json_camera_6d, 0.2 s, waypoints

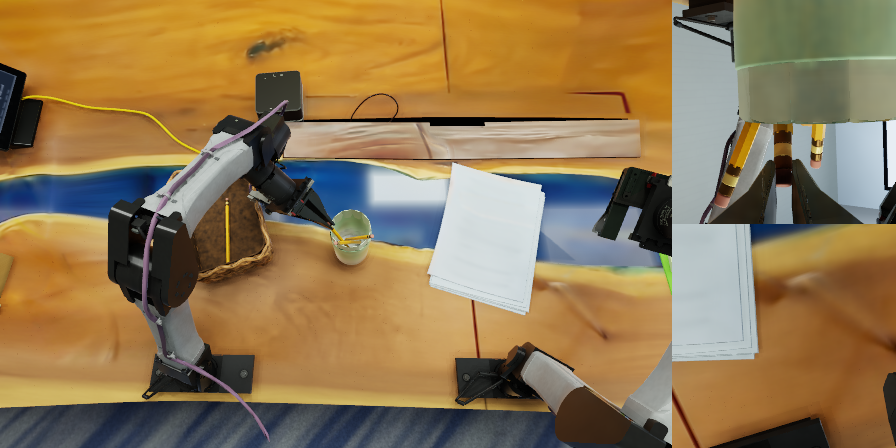R 452 14 587, 21 -13 97, 94 29 -17, 87. L -20 -2 743, 64 58 51, 53 -81 26, 6. Camera 851, -4 -37 -93
{"right": {"position": [0.452, 0.014, 0.587], "rotation": [0.258, -0.949, -0.184, 0.942, 0.289, -0.170], "gripper": 0.087}, "left": {"position": [-0.020, -0.002, 0.743], "rotation": [-0.560, -0.099, 0.822, 0.525, -0.810, 0.261], "gripper": 0.006}}

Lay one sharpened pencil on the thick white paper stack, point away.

{"right": {"position": [0.452, 0.014, 0.587], "rotation": [0.256, -0.949, -0.186, 0.941, 0.289, -0.177], "gripper": 0.087}, "left": {"position": [-0.042, -0.040, 0.664], "rotation": [-0.550, -0.116, 0.827, 0.523, -0.820, 0.233], "gripper": 0.000}}
